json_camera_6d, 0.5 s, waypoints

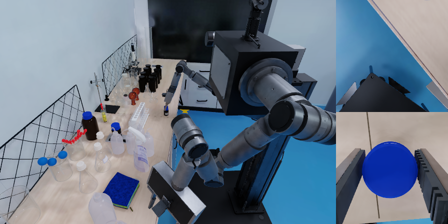R -16 -31 1352, -28 75 59, 24 -55 80, 33. L -21 322 580, -27 79 55, -66 -56 50, 92. Base. Camera 806, 0 -83 -56
{"right": {"position": [-0.016, -0.031, 1.352], "rotation": [-0.930, -0.368, 0.024, 0.236, -0.546, 0.804], "gripper": 0.033}, "left": {"position": [-0.021, 0.322, 0.580], "rotation": [-0.704, 0.224, -0.674, -0.657, -0.565, 0.499], "gripper": 0.092}, "base": [0.000, 0.000, 0.000]}

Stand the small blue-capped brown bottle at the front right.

{"right": {"position": [-0.016, -0.027, 1.356], "rotation": [-0.930, -0.368, 0.017, 0.232, -0.550, 0.803], "gripper": 0.055}, "left": {"position": [-0.021, 0.322, 0.580], "rotation": [-0.704, 0.224, -0.674, -0.657, -0.565, 0.499], "gripper": 0.092}, "base": [0.000, 0.000, 0.000]}
